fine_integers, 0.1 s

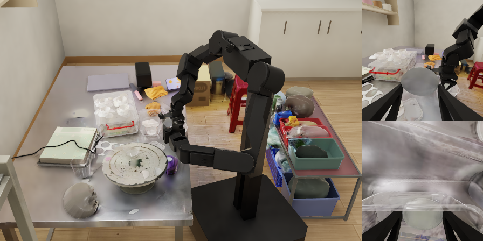R 245 -263 15, 4 -3 -100, -5 -100 2, 56. L 366 -23 212, -1 -100 2, -100 1 0, 51. Camera 835 1418 1278, -29 -77 -56, -94 35 0
24545,-26303,1511,31148,-827,669,5628,36566,-2252,21231,11864,-11976,12159,5052

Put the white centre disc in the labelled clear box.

25213,-25326,1708,31318,-841,1042,7128,36561,-2254,21230,11863,-11977,12158,4597
